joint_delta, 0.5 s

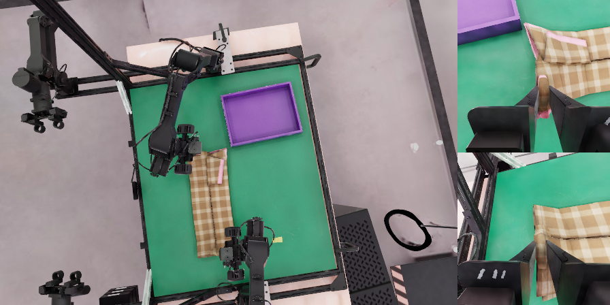R joints -13 84 42 -64 -39 -100, -68 -284 78, -66 -8 -75, 8 98 -17, 12. L joints -27 119 95 -71 -22 -107, -121 100 104, 36 -10 -93, -19 -98 3, 12. Camera 5 -56 1214, 0 12 -99, 99 -15 -1

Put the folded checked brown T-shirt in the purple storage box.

R497484525483490525488 L522442475490507543488
